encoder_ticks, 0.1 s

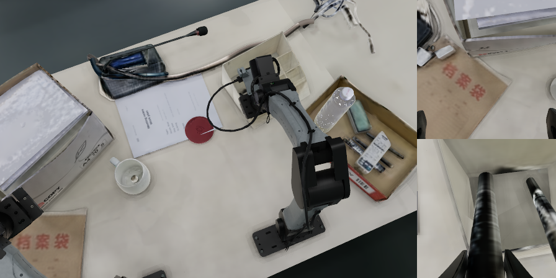R joints -8 98 67 -41 -3 -10, 372 -270 86, 32 1 -95, 5 -100 0, 30. L joints 32 78 97 -85 6 12, 242 365 307, 41 14 -90, 33 -94 1, 94. Camera 8 9 1082, 30 -11 -95, -36 -93 0
1963,3163,2812,1584,2011,1935,30,2417,2934,3154,1085,2115,2183,94

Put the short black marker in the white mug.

1962,3164,2812,1585,2010,1935,22,2417,2934,3154,1085,2115,2183,96
